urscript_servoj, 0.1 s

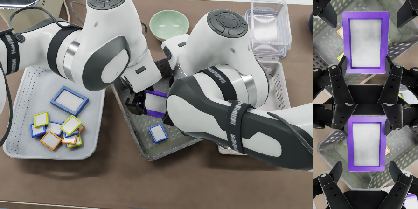R joints 14 -4 27 -128 15 137 -46, 400 -1 146, 7 25 -96, 98 -19 2, 87. L joints -38 -4 -2 -127 -12 127 71, 414 62 137, -3 -17 -99, -98 19 -1, 66. Camera 11 -2 858, 48 4 -88, 8 -100 -1
servoj([0.2473, -0.0636, 0.4675, -2.2390, 0.2582, 2.3871, -0.8056]) # right
rq_move(1) # right
servoj([-0.6666, -0.0646, -0.0434, -2.2131, -0.2013, 2.2234, 1.2307]) # left
rq_move(64) # left

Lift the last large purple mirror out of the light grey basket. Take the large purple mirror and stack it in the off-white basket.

servoj([0.2495, -0.0205, 0.4733, -2.2233, 0.2537, 2.4058, -0.8029]) # right
rq_move(0) # right
rq_move(109) # left
